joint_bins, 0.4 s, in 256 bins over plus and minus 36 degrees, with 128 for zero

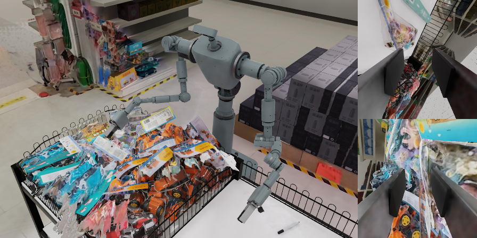R joints 136 -113 -50 -91 18 46 18, 641 -377 218, 87 0 -49, -47 -26 -84, 35. L joints -126 -77 68 -98 -37 56 -88, 644 646 261, 86 -8 -50, 48 43 77, 40. Camera 1531 1061 1458, -61 -56 -56, -67 74 0

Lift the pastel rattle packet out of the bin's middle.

127 142 113 144 130 111 147 104 128 128 128 128 128 128 128 116
